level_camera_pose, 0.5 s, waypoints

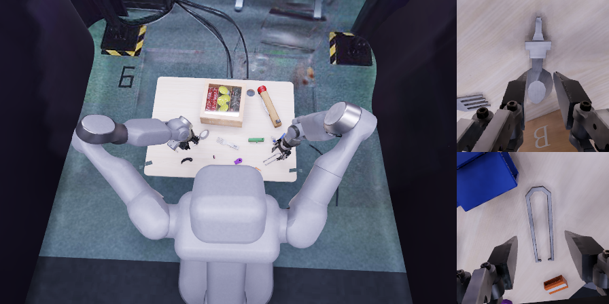R 250 1337 407, -23 97 -12, 50 1 -87, 49. L -163 1331 500, 16 96 22, -76 -2 65, 26. Camera 1374, 0 95 30, 100 0 0
R562834352477597488550501413049 L459833375516596522424498565026

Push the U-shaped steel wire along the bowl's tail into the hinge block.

R561840350477596487550500413039 L461840376515596523424497565025
